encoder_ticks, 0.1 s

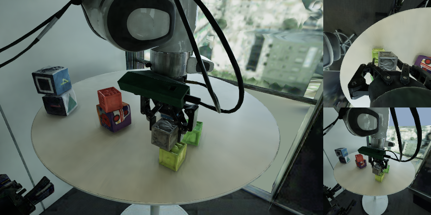R joints -8 12 -14 -132 5 143 -28, 490 -197 83, 0 1 -100, -6 100 1, 77. Camera 146 -404 386, 73 47 -49, 56 -83 4
1953,2180,1890,549,2105,3673,1733,77

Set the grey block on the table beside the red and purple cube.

1953,2180,1890,549,2105,3673,1733,38
